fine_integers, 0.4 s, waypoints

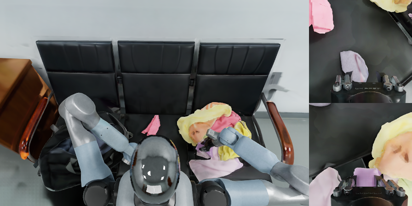R 352 -286 66, 15 32 -93, 92 -39 1, 38. L 268 25 77, 23 -32 -92, -55 -82 15, 56. Camera -110 -7 1231, 57 3 -82, 4 -100 -1
35167,-28574,6641,-24306,-16143,-4571,3781,26839,2498,7724,27392,-7977,4561,5558

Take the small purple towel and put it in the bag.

36551,-19458,19335,-21517,-15637,-7045,0,30039,3989,16804,22837,-10598,7450,10315
